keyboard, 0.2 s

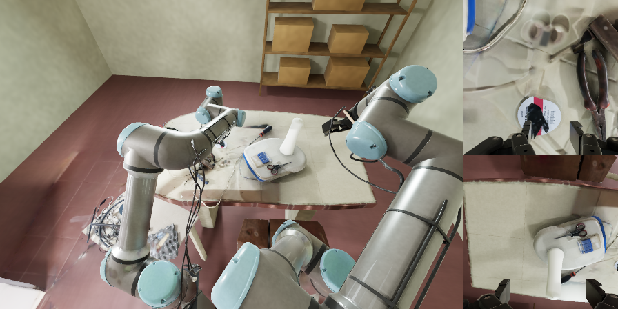R 347 498 515, -1 88 48, -100 1 -3, 88. L -106 857 873, -2 100 3, -96 -1 -29, 48. Camera 940, -2 76 65, 100 3 0

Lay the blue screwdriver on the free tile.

L> a10 s49 i5 q6 j3 x1
